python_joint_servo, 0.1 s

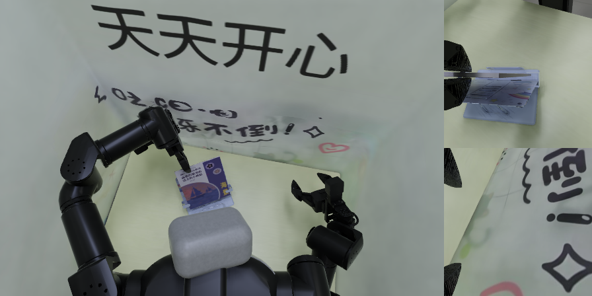R joints 18 -7 -27 -152 18 70 61, 384 -328 248, 78 24 -57, 29 -96 -1, 92. L joints -95 31 -101 -82 -126 -68 68, 415 114 224, -41 -31 -85, 81 30 -50, 6. Camera 50 -43 1286, 40 2 -92, 1 -100 -2
right.servo_j([0.306, -0.120, -0.476, -2.662, 0.312, 1.224, 1.059])
right.gripper.move(0.092)
left.servo_j([-1.665, 0.546, -1.759, -1.427, -2.204, -1.189, 1.187])
left.gripper.move(0.006)

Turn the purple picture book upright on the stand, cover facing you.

left.servo_j([-1.652, 0.548, -1.772, -1.437, -2.176, -1.184, 1.147])
left.gripper.move(0.000)
